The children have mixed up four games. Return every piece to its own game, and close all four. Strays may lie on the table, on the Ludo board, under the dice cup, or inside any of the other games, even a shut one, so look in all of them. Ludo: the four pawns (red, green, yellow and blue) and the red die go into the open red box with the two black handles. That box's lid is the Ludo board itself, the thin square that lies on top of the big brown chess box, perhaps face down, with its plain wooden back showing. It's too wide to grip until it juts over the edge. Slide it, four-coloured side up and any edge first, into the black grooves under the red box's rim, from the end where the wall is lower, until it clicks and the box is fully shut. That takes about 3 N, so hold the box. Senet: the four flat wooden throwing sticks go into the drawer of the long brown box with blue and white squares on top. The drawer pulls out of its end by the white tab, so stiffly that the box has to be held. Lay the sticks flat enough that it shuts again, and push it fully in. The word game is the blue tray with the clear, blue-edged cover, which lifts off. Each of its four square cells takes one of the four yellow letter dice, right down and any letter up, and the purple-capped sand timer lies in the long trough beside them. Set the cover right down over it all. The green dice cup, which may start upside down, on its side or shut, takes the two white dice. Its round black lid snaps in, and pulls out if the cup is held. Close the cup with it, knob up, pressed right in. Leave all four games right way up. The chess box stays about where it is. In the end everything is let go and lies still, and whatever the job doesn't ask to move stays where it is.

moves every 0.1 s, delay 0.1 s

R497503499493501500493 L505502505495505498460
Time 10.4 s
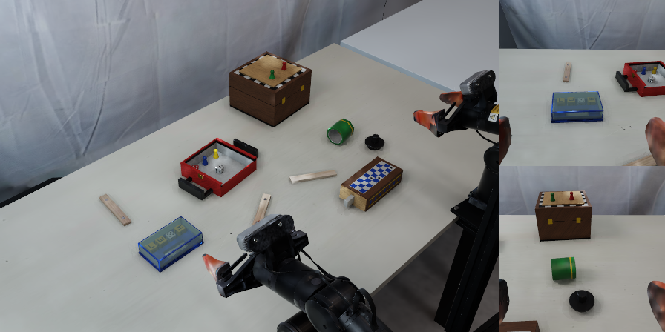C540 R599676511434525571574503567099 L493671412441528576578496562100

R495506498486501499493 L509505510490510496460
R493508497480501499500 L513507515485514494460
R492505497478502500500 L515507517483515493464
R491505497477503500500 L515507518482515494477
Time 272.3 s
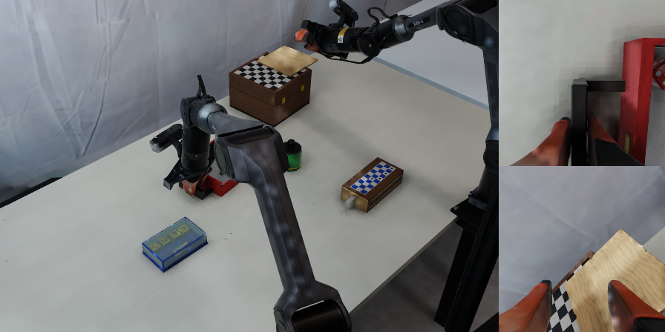C540 R535675586436534569566571526037 L468716494489599510564500577010

R515509501493503522500
R514513501492502521500
R514516501491502521500
R514518500490501521500
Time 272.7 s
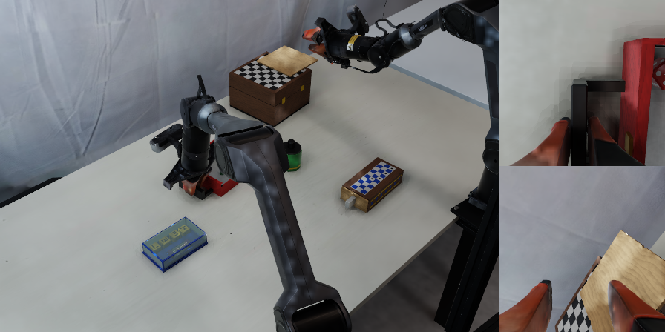C540 R539675586432522570546587518037 L468716494489599510564500577010

R515519500490500521500
R515521500490499521500
R515522499490499521500
R514526499490499520500
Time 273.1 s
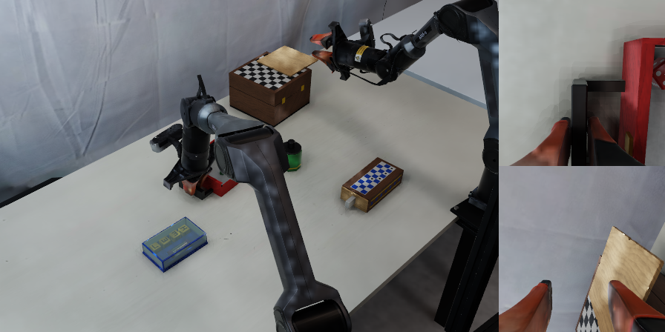C540 R543679587429512569523597508037 L468716494489599510564500577010

R514528498490499520500
R511531498492499514500
R508533498495499509500
R502527500498499504500
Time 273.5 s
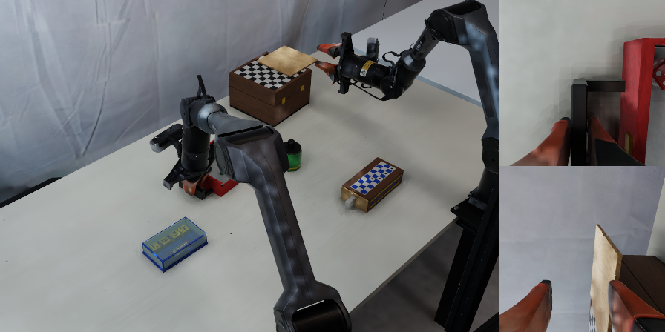C540 R546686587428504569503600498037 L468716494489599510564500577010

R497520502500499502500
R494510505502499502500
R492503507503499503500
R490501508503499502500
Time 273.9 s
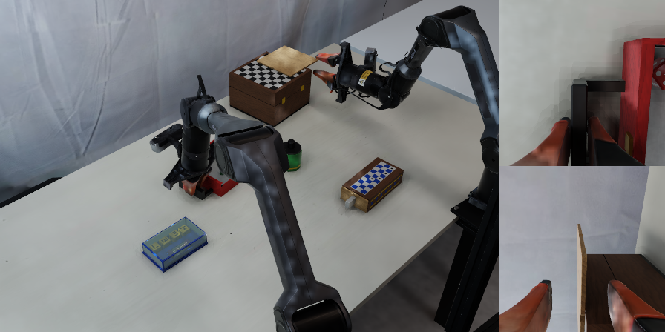C540 R545692588427502568501600497037 L468716494489599510564500577010

R489502509
R489503508
R494506505
R496508504
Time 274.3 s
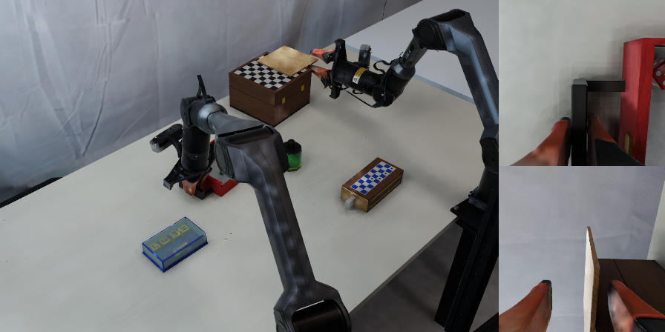C540 R541690591426499568499600501037 L468716494489599510564500577010

R496508505
R494507506
R494507506
R494507505
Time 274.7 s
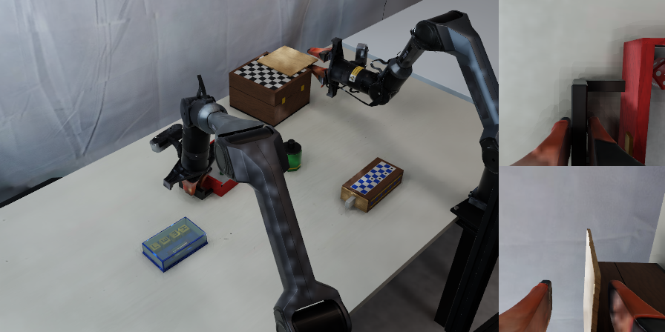C540 R540690593427499568499600501037 L468716494489599510564500577010

R496508503
R498508502
R500508501
R501507500
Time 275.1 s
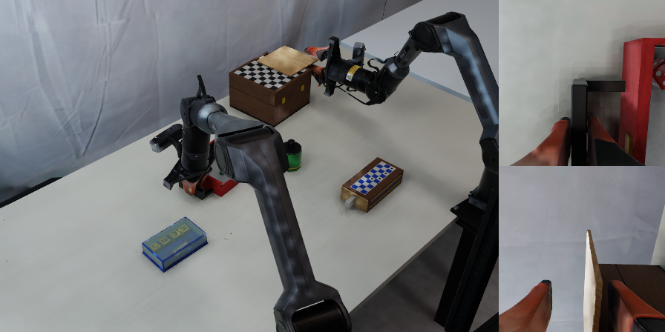C540 R538690594427499568499600501037 L468716494489599510564500577010

R501507500
R501507500
R501506500
R501504500
hold
